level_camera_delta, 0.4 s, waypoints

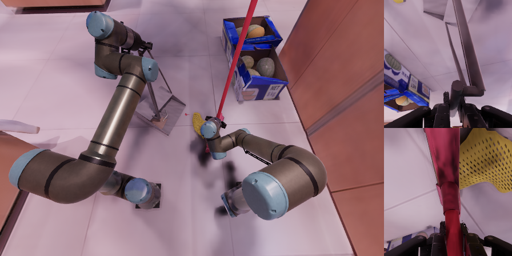R 157 893 552, 27 72 63, -89 -5 45, 21. L -223 501 727, 22 71 67, -95 0 31, 13. Camera 1065, -1 87 48, 100 1 0

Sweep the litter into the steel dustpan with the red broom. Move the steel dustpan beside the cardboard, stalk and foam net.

R477502508500500499479 L506504499500500500487
